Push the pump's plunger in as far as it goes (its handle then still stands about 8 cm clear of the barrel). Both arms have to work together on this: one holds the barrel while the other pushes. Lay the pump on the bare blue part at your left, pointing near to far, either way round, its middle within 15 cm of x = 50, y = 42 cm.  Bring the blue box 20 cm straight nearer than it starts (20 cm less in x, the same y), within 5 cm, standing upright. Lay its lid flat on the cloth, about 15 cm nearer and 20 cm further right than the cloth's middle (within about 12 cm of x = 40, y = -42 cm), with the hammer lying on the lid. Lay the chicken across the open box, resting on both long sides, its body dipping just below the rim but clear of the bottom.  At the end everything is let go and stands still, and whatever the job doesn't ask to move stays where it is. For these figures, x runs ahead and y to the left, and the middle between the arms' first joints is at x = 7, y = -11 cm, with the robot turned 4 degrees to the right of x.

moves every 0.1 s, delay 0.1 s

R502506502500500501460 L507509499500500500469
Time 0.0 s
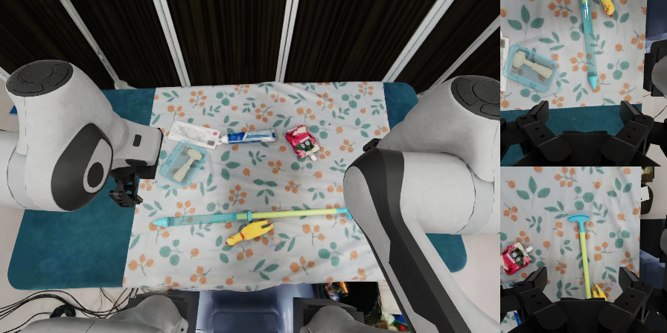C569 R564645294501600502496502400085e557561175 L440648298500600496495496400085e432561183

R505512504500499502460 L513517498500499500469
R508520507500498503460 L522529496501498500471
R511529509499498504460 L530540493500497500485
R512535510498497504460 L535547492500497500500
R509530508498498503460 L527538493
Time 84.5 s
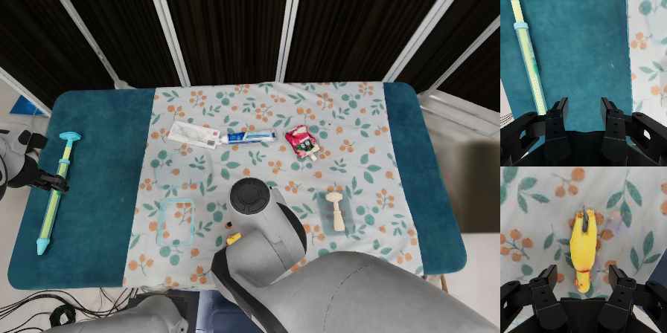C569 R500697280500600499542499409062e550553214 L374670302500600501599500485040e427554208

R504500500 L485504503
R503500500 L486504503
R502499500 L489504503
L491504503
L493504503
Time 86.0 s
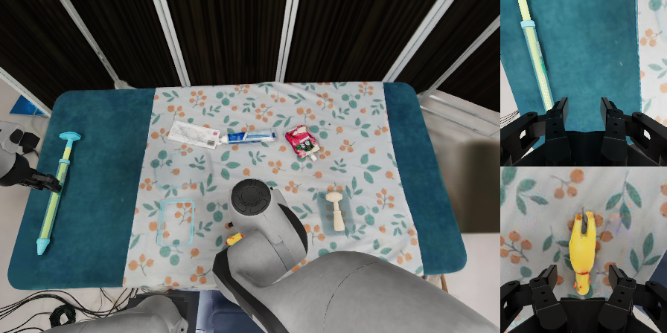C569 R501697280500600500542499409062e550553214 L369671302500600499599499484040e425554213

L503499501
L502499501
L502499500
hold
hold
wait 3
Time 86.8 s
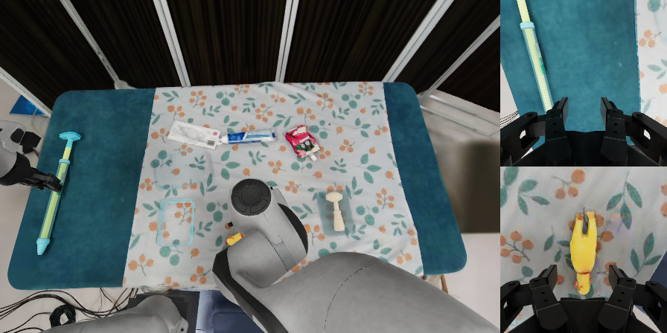C569 R501697280500600500542500409062e550553213 L369671303500600499599499483040e425554213

hold
hold
L501499499
L502499499
L502500499
L502500499
L502501499
L501501499
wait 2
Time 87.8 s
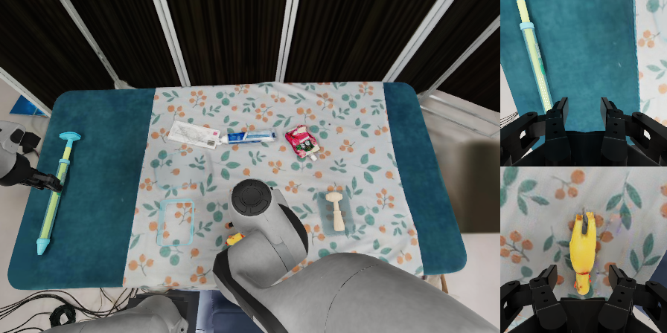C569 R501697280500600500542500409062e550553213 L370671302501600500599499483040e425554213

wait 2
R499510500500501500500
R498519500
R497529500500502500500
R496536501
R494538502499503501500
R493538502498503501500
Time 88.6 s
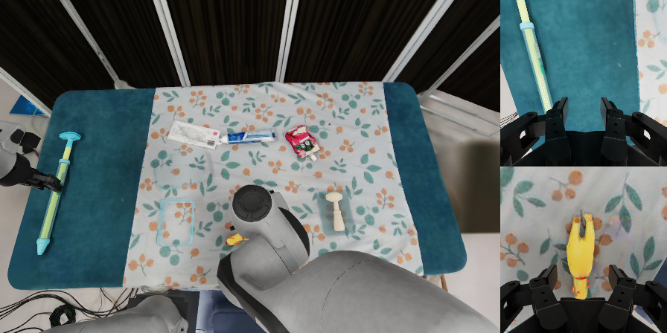C569 R502701279501600501542501409062e549554216 L370671302501600500599499483040e425554212

R492534503498503501500
R491530503498503501500
R491526504499502502500
R490522505499502502500
R491521506499502502500
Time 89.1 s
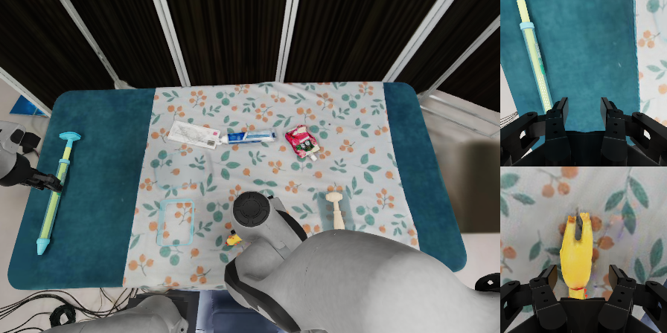C569 R502708278502600501542500409062e546555225 L370671302501600500599499484040e425554212

R492521506499503502500
R492522506498503502500
R491521506498503502500
R491519505498502502500
R490516505498502502500
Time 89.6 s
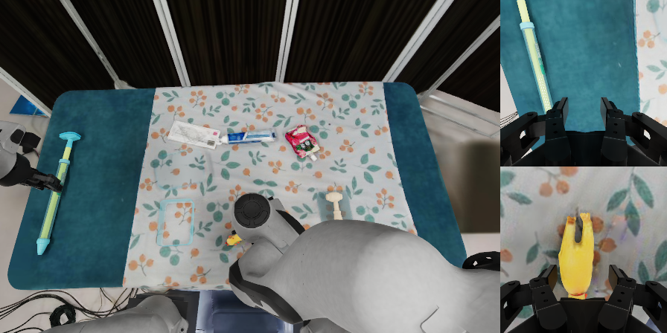C569 R503711278502600501541500409062e545556229 L370671302501600500599499484040e425554212

R490514505
R490513505
R491512505
R493513503
R496512500
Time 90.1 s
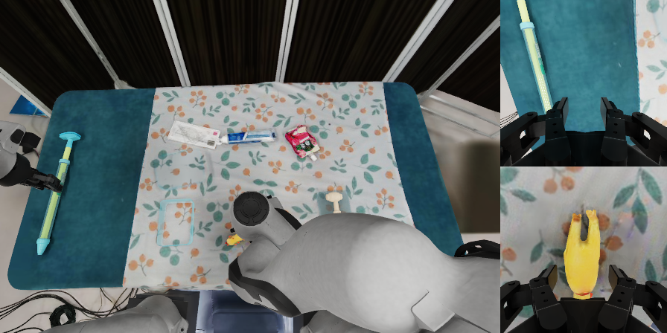C569 R501712280500600502541501409062e544557232 L370671302501600500599499484040e425554212

R499511497
R500507497
R501502497
R501498499
R501496500
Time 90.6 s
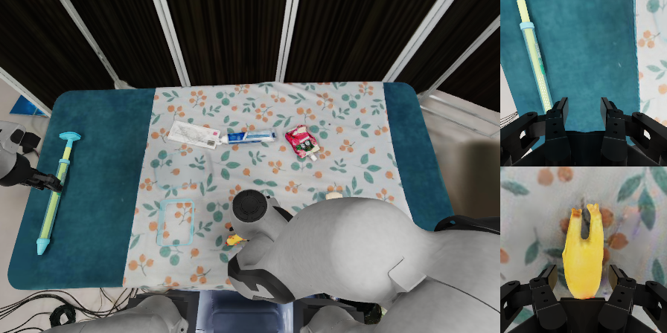C569 R500716279500600499540499408062e543559237 L370671302501600500599499484040e425554212

R501496500
R501496500
R501496500
R501496500
R501496500
R501496500
R501496500
R502497499
R502498498
R502499497
R502500496
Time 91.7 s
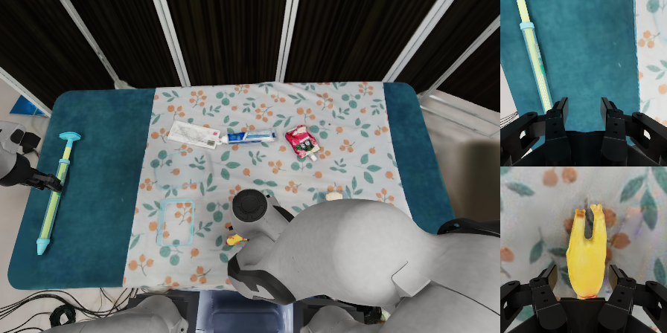C569 R500715280499600500540500408062e543559236 L370671302501600500599499484040e425554212

R502500497
R501500497
hold
hold
hold
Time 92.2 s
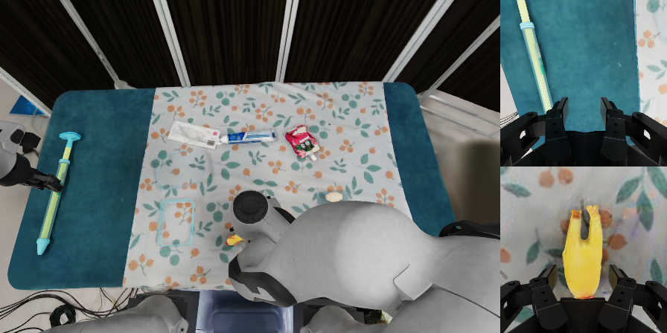C569 R500715279500600500540500408062e543558236 L370671302501600500599499484040e425554212

R500500500500500500460
R500500501500500500460
R500500501500500500460
R500500501500500500460
R500500500500500500470
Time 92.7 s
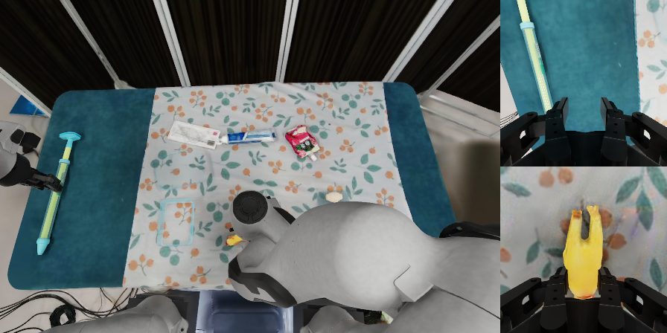C569 R500715279500600500540500408030e543558235 L370671302501600500599499484040e425554212

R500501500500500500470
R500501500500500500470
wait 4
R500489500
R500478500
R496464501
R493453503
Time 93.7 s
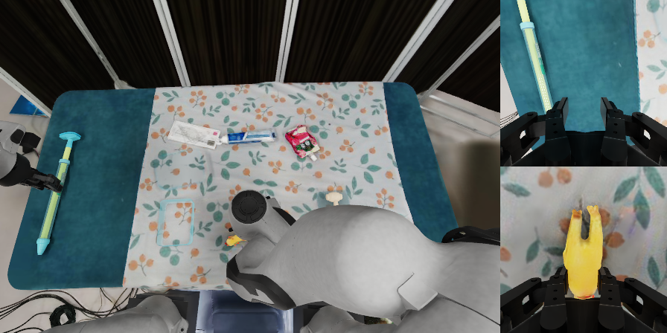C569 R500713279500600499539499408030e544558233 L370671302501600500599499484040e425554212

R482454506501504500490
R471460508501508501490
R460473508501512501490
R453486506499513502490
R450495505498513502490
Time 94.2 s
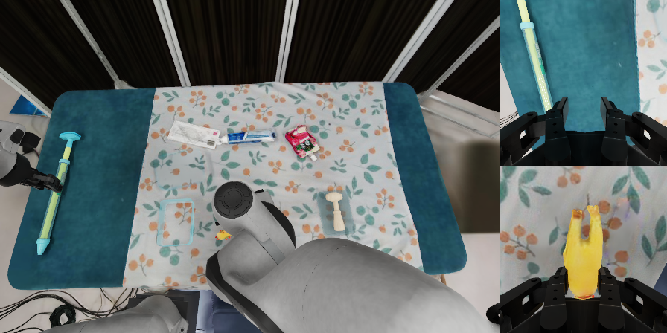C569 R493699281502600502532501405030e547554220 L370671302501600500599499484040e425554212

R449500507497513502490
R448505508497513501490
R446509510496513501490
R445512510496512501490
R444513510495512502490
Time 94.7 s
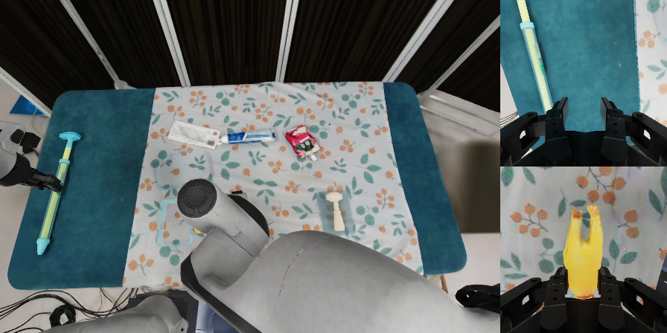C569 R478695283502600504516504401030e544555223 L370671302501600500599499484040e425554212

R444514510495512502490
R445515510495512502490
R445515510496513501490
R448516511496512501490
R459516509496509501490
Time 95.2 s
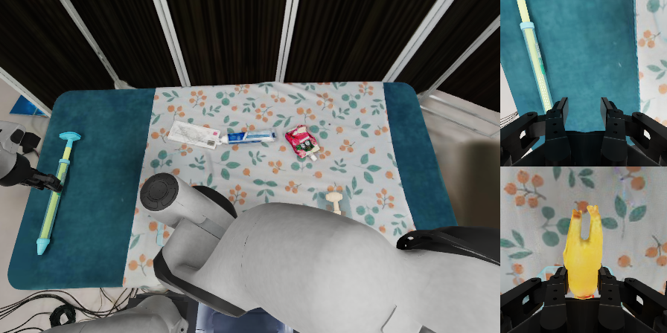C569 R461695284501600503499503400030e537559233 L370671302501600500599499484040e425554212

R464516509496508501490
R469515509497507500490
R471514509497506500490
R472513508498505500490
R477513507497504500490
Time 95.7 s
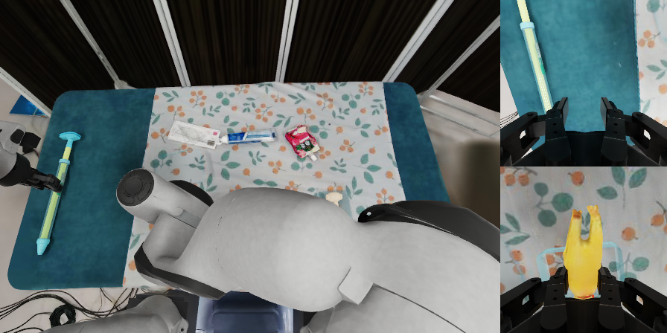C569 R450697286500600502489502401030e532563240 L370671302501600500599499484040e425554212

R480513507497503500490
R482513507497503500490
R483513507498503500490
R482512506498503501490
R482513505498503501490
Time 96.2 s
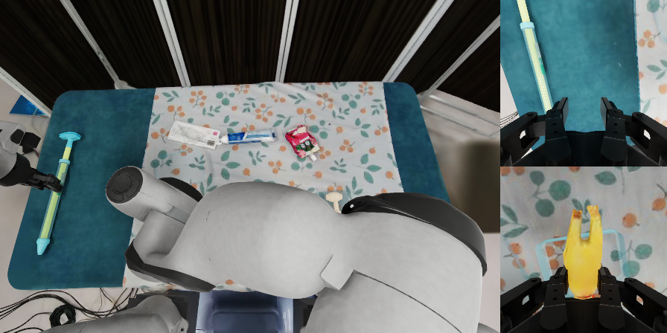C569 R446697287501600502485502401030e529565242 L370671302501600500599499484040e425554212

R483512505498502500490
R486512505
R489512505
R491512505
R492512505
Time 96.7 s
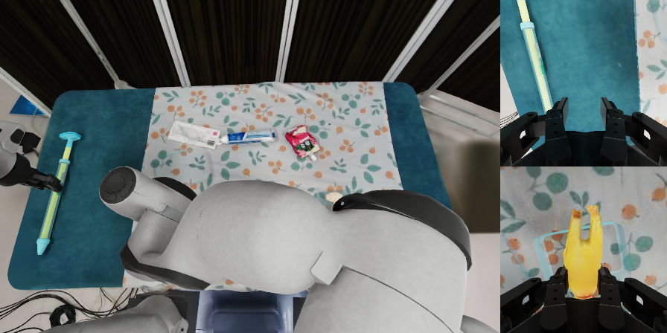C569 R443698287501600502483502401030e528566243 L370671302501600500599499484040e425554212

R493511504
R495508502
R497504501
hold
R500497500
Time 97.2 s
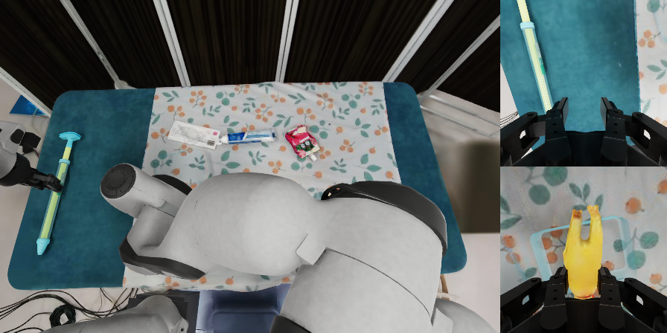C569 R441701288501600500482500402030e526569246 L370671302501600500599499484040e425554213

R501496499
R502496499
R503497499
R503497499
R503497499
R504502497500498500490
R504505496500497500490
R505508495500497500490
